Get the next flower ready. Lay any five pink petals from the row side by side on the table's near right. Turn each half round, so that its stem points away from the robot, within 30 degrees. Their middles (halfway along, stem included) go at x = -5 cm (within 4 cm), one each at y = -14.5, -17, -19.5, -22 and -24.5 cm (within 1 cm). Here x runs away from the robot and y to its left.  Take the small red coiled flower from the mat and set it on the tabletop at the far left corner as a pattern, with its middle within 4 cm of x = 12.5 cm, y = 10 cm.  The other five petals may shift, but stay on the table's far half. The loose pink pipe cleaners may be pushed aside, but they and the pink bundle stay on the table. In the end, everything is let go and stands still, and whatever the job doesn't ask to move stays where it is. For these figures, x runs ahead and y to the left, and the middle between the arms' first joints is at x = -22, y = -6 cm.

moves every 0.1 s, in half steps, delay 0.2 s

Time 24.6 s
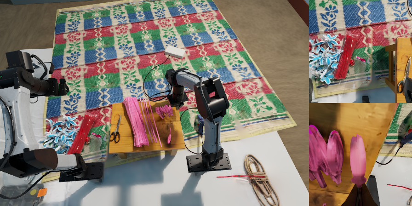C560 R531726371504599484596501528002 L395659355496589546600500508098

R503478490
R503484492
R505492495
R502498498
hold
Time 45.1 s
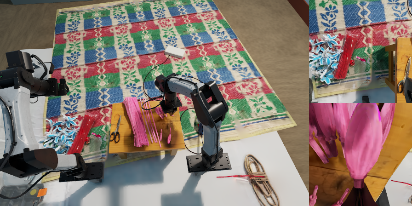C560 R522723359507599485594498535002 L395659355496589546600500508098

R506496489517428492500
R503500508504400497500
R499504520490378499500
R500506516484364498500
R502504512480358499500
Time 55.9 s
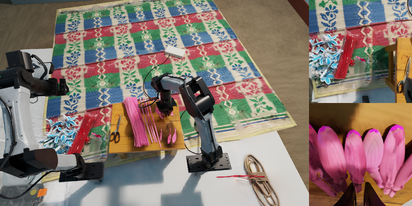C560 R517733364508596473595501532012 L395659355496589546600500508098

R500504500
R500504500
R500504500
R500504500
hold
R500504500500500500495
R500504500500500500495
R500504500500500502495
R498504500500500502495
R498504500
R496504497
R496504499
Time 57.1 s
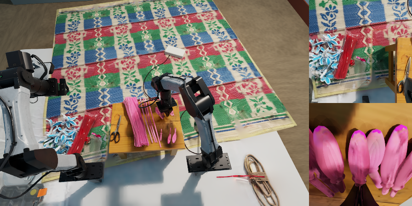C560 R518733364509596474595500532003 L395659355496589546600500508098

R496492499501500504508
R498482500503500506500
R499454494515500508500
R499426490525500511500
R499426492523502509500
R493434505521502509500
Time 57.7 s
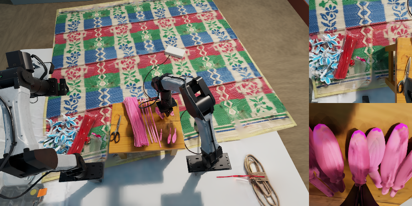C560 R518732363508596475594501533004 L395659355496589546600500508098

R491456509515502506500
R496472503510502503500
R498474502508502501500
R498472502508502501500
R498474502508502501500
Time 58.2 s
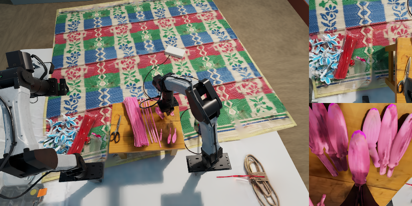C560 R518727363504598481594502533004 L395659355496589546600500508098

R500476502506502501500
R502486500
R504498497
R503502496
hold
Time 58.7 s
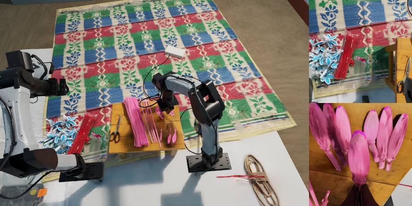C560 R517723363503599485595502532004 L395659355496589546600500508098

hold
hold
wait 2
R509500481510486499500
R519500462521472497500
R529496449529462496500
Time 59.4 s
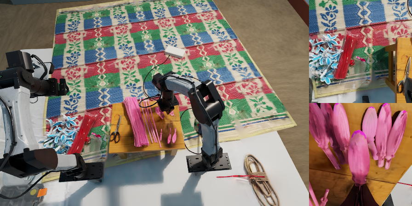C560 R518723362504599484595501532004 L395659355496589546600500508098

R527488461538456499500
R513490494528422504500
R502496512514388504500
R493502525503362504500
R493504519496346501500
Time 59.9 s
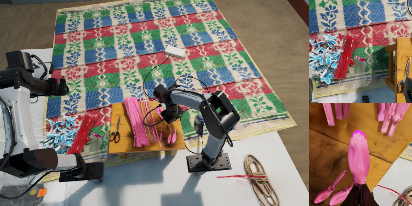C560 R524722351510599498581493558004 L395659355496589546600500508098

R494504513492338501500
R496504512490334499500
R495504509490332499500
R495504507488330498500
R495504507488330498500
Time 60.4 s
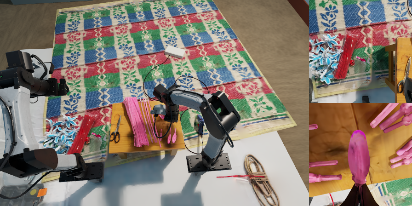C560 R522722352509600501506498600004 L395659355496589546600500508098

R495504505488330498500
R510508487501362494500
R524510469513394492500
R538518457523420491500
R535516466531438496500
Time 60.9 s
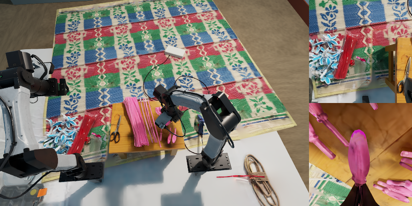C560 R523723350510599504424505565004 L395659355496589546600500508098

R521514491526458499500
R516516500524466499500
R509516505522472499500
R512520498520474499500
R510516497518476498500
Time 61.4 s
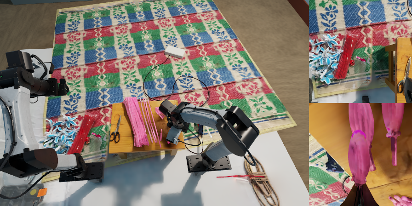C560 R531727341510598519407502537004 L395659355496589546600500508098

R508512503516480500500
R501506508512486502500
R497508510508492501500
R492512511506494501500
R495518507504496501500
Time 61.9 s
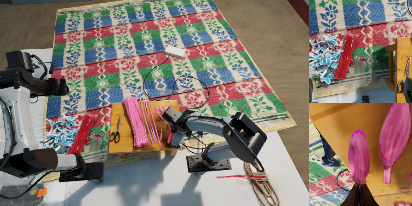C560 R534730339509596528404501527004 L395659355496589546600500508098

R497524504
R500522502
R499516504
R497510504
R499508504
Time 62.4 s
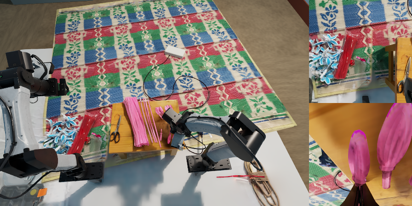C560 R534732339508595529403500526004 L395659355496589546600500508098

R500508502
R502508502
R502508500
R502504500
hold
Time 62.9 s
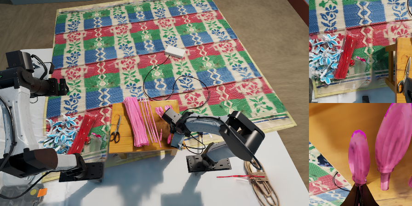C560 R533732340508595530403500525004 L395659355496589546600500508098

hold
hold
R500500500500500500514
R500500500500500500508
hold
